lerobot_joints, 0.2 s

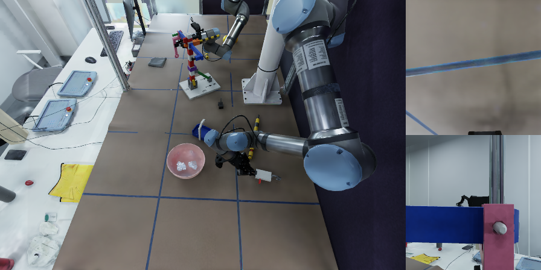R joints 28 -62 80 8 51 23, 596 -132 281, 87 49 1, 49 -87 1, 17. L joints -39 -71 -108 -80 -141 -18, 144 662 57, -68 19 -71, -20 -98 -7, 24. Camera 360 1117 1016, 3 -58 -82, -100 -4 -2
{"right_j1.pos": 28.0, "right_j2.pos": -61.7, "right_j3.pos": 80.3, "right_j4.pos": 7.8, "right_j5.pos": 51.2, "right_j6.pos": 22.6, "right_grip.pos": 20, "left_j1.pos": -39.2, "left_j2.pos": -71.3, "left_j3.pos": -108.1, "left_j4.pos": -80.1, "left_j5.pos": -140.5, "left_j6.pos": -17.8, "left_grip.pos": 28}

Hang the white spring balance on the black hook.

{"right_j1.pos": 28.0, "right_j2.pos": -61.7, "right_j3.pos": 80.3, "right_j4.pos": 7.8, "right_j5.pos": 51.2, "right_j6.pos": 22.6, "right_grip.pos": 20, "left_j1.pos": -40.1, "left_j2.pos": -70.8, "left_j3.pos": -109.8, "left_j4.pos": -78.2, "left_j5.pos": -140.3, "left_j6.pos": -16.6, "left_grip.pos": 0}
